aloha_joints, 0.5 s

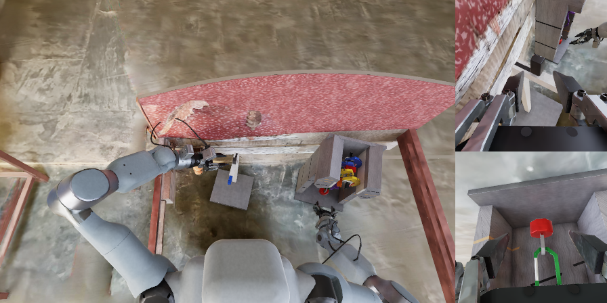R joints -87 30 6 94 -105 -6 -31, 366 -500 116, 67 -28 -69, 38 93 -1, 77. L joints 113 55 -49 -103 -98 -17 27, 489 31 469, 21 -79 -57, -97 -26 0, 37. Camera 53 30 1549, 40 -1 -91, -1 -100 0
[1.978, 0.955, -0.847, -1.806, -1.703, -0.304, 0.480, 0.37, -1.510, 0.523, 0.106, 1.648, -1.829, -0.102, -0.549, 0.76]

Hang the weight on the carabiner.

[1.978, 0.955, -0.847, -1.806, -1.703, -0.304, 0.480, 0.36, -1.731, 0.446, 0.135, 1.783, -1.833, -0.259, -0.603, 0.77]
